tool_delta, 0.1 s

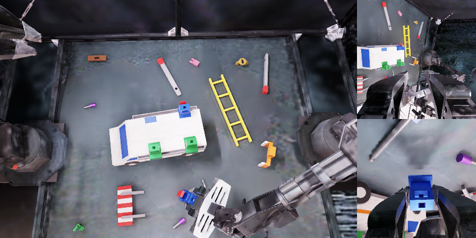R 40 770 34, -44 87 23, -48 -1 -88, 27. L -230 347 250, 70 66 29, 63 -75 18, 27. Camera 822, 1 94 34, 100 -1 0

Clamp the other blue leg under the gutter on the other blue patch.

R504497503501501499473 L500500500500500500500
